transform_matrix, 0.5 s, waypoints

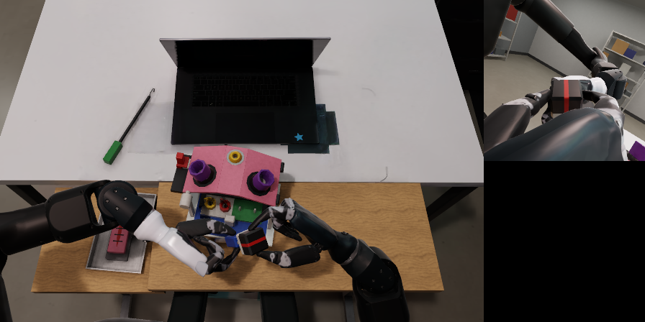R 323 -27 248, -46 89 6, 81 39 43, 35, tips 10 90 163, 11 146 178, -5 101 117, -19 108 113, -38 117 110. L 342 13 178, 50 -85 -20, -82 -38 -43, 19, tips 11 105 157, 11 151 161, 26 112 111, 34 109 111, 57 108 108. Camera 133 -19 880, 47 4 -88, 9 -100 0
right matrix: -0.358 0.813 -0.459 0.323 -0.247 0.391 0.887 -0.027 0.901 0.430 0.061 0.248; gripper: 0.035; thumb: 0.010 0.090 0.163; index: 0.011 0.146 0.178; middle: -0.005 0.101 0.117; ring: -0.019 0.108 0.113; little: -0.038 0.117 0.110
left matrix: -0.290 -0.818 0.496 0.342 -0.376 -0.379 -0.845 0.013 0.880 -0.432 -0.197 0.178; gripper: 0.019; thumb: 0.011 0.105 0.157; index: 0.011 0.151 0.161; middle: 0.026 0.112 0.111; ring: 0.034 0.109 0.111; little: 0.057 0.108 0.108

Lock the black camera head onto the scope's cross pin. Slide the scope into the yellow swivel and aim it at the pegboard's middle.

right matrix: -0.343 0.821 -0.456 0.326 -0.276 0.376 0.884 -0.025 0.898 0.429 0.098 0.236; gripper: 0.000
left matrix: -0.286 -0.818 0.499 0.342 -0.375 -0.384 -0.844 0.013 0.882 -0.429 -0.197 0.178; gripper: 0.000
